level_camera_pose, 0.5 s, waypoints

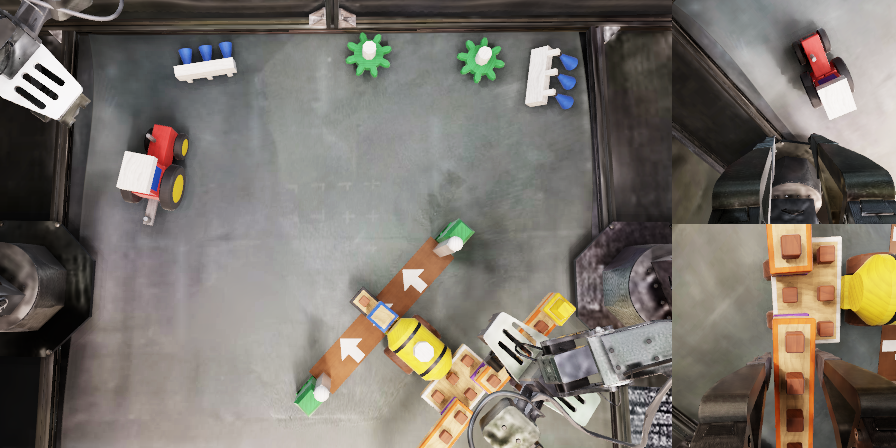R 216 748 -102, -18 97 -18, -73 -1 68, 31. L -330 623 221, 1 100 0, 82 -1 -57, 27. Camera 861, 0 99 12, 100 1 0
R554687225482597482427499568031 L418656305501600500582499443027

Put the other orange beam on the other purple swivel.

R554689224482597481426500567000 L418656305501600500583499444028
